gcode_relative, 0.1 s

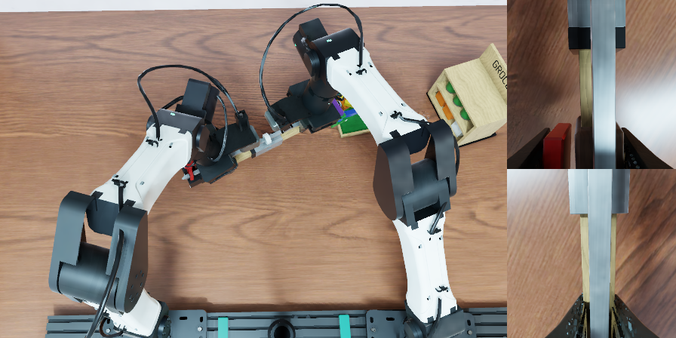R 412 -43 76, -10 22 -97, 88 48 2, 16. L 331 121 73, 13 -27 -96, -89 -45 1, 36. Camera 22 31 905, 33 3 -94, 0 -100 -4

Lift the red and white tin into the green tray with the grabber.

T1 G91 G1 X0.1 Y-0.4 Z-2.4 A0.0 B0.0 C0.0 S0.0
T2 G91 G1 X0.1 Y-0.1 Z-2.5 A0.2 B-0.1 C0.0 S31.8
